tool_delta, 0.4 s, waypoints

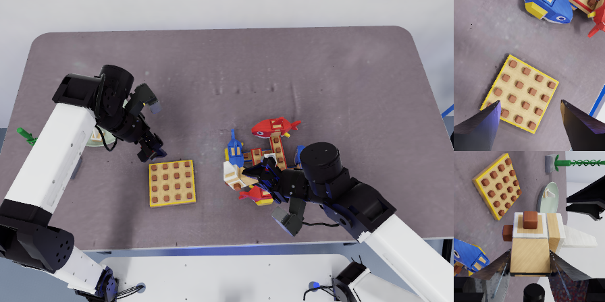R 57 635 223, -77 54 34, -50 -84 22, 31. L -159 668 308, 41 91 0, 55 -25 -80, 55. Camera 866, 1 91 41, 100 -1 0

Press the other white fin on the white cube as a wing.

R500500500500500500469 L424359509526485448501
